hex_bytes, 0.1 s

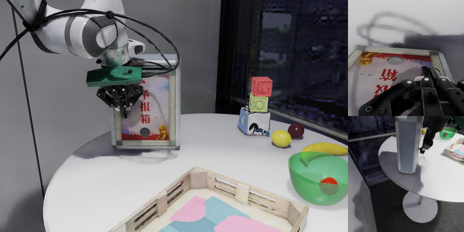R -145 339 883, 6 97 23, -100 7 -1, 6. Camera 473, 0 37 93, 100 0 0

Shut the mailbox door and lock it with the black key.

8008008008267FE7F7FFF
